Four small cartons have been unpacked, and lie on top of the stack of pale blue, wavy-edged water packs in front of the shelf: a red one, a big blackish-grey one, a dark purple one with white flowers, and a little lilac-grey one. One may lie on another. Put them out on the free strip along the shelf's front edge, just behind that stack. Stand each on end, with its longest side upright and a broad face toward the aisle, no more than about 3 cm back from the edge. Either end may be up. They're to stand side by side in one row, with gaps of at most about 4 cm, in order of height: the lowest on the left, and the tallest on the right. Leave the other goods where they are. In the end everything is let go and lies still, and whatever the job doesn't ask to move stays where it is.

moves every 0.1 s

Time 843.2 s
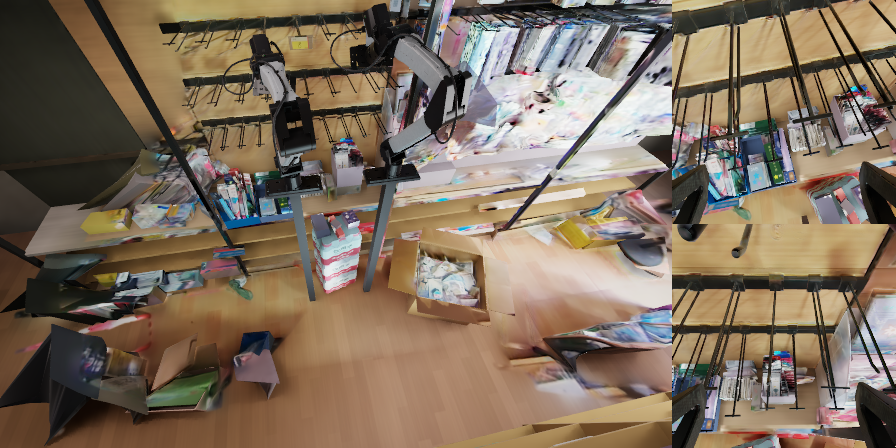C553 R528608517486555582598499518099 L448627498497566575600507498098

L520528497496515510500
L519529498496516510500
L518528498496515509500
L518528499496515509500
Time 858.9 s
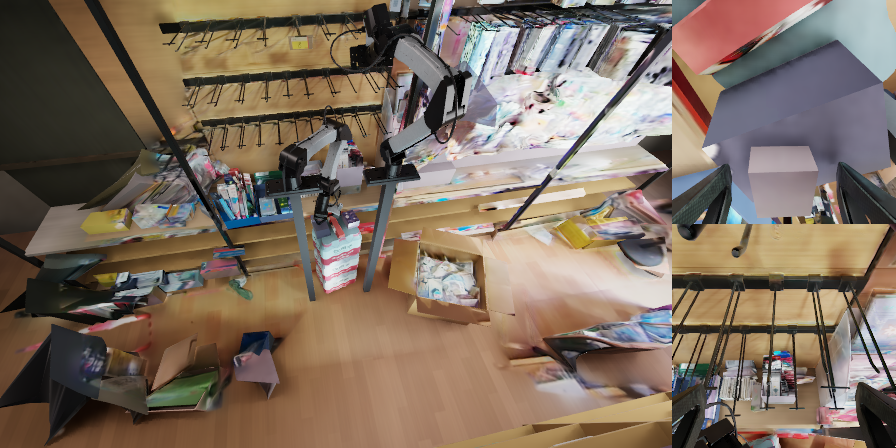C553 R528608517486555582598499518099 L479782472483599498493497400069

hold
hold
hold
L503498503501500503500
L505495507502500506500
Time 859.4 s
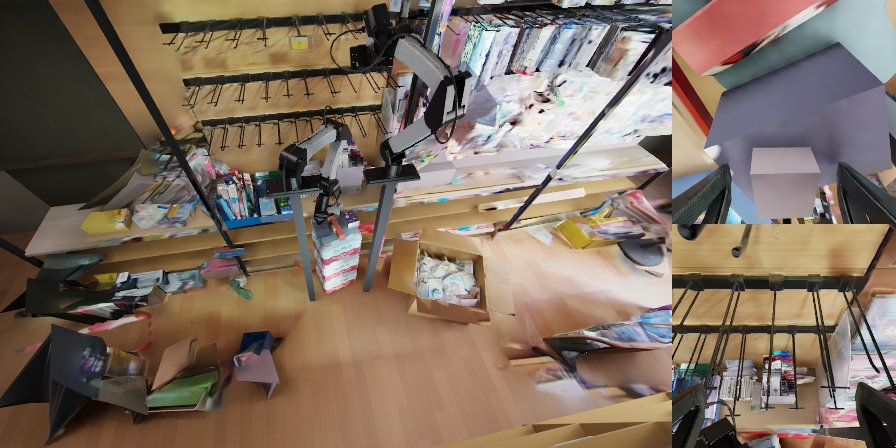C553 R528608517486555582598499518099 L479782472483599498494497400069

L504494508503499513500
L505492510505500519500
L504493511507500522500
L502494512509499521500
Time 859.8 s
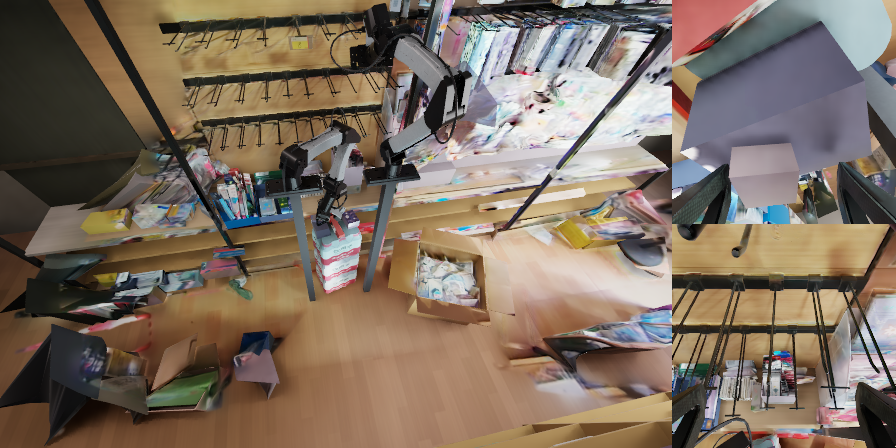C553 R528608517486555582598499518099 L479781470464593495492491401069

L500496512509498515500
L497497508508498517500
L494496503506499522500
L497497504507501524500
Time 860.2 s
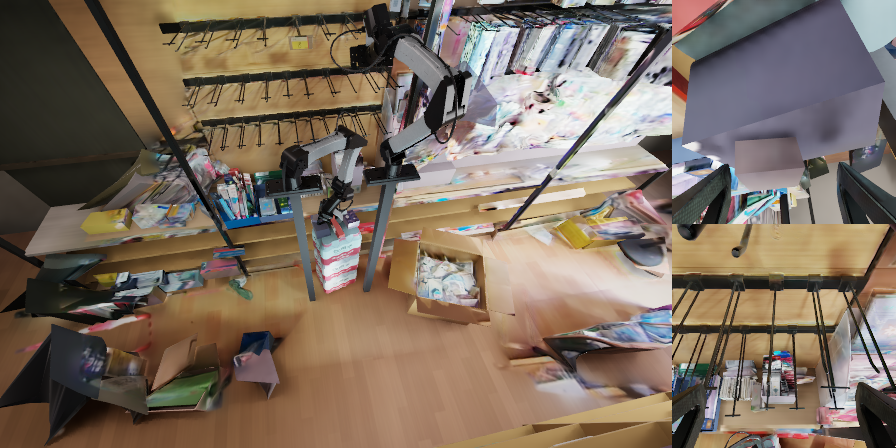C553 R528608517486555582598499518099 L478780470445584495494490401069

L500497509510501524500
L501498510511501522500
L501499510511501520500
L501499509510502516500
